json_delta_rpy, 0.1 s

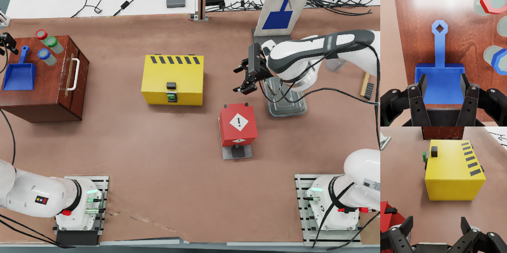R 455 -149 171, 7 70 -71, 99 -10 0, 88. L 543 756 307, 1 0 -100, -1 -100 0, 55. Camera -39 5 1038, 32 4 -95, -1 -100 -5

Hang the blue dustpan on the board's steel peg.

{"right": {"grip": 0.99}, "left": {"position": {"x": 0.0, "y": 2.1, "z": -0.6}}}
